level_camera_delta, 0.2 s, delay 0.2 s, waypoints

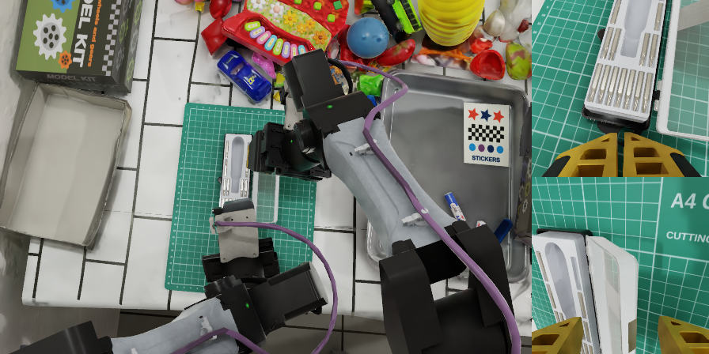R 13 808 200, -39 92 1, 92 39 -6, 45. L -43 827 96, -12 71 69, 99 1 17, 0. Camera 849, 0 98 22, 100 0 0

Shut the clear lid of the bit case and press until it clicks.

R496499499500499501501 L499501503499499501500
